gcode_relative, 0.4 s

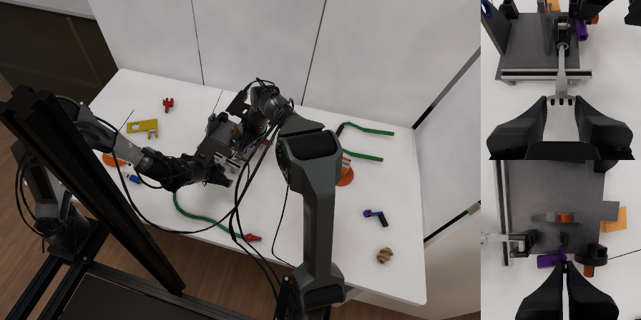R 400 -64 96, 17 16 -97, 96 -25 12, 6. L 281 9 75, 65 -17 -74, -29 -96 -3, 35. Camera -159 -195 799, 55 16 -82, 29 -96 0

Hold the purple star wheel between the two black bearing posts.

T1 G91 G1 X0.0 Y0.0 Z0.0 A0.0 B0.0 C0.0 S0.0
T2 G91 G1 X7.9 Y-2.6 Z0.1 A0.0 B0.0 C0.0 S0.0
